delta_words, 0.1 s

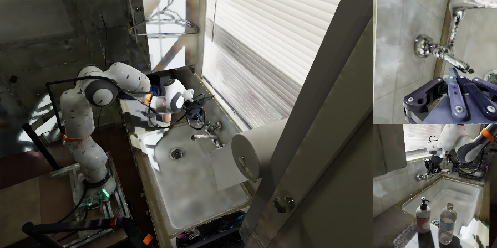R 90 904 959, 51 85 7, -74 48 -47, 3. Camera 1091, 0 70 72, 100 0 0

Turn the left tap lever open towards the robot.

R left 25 up 39 away 9 tipaway 0 open 1
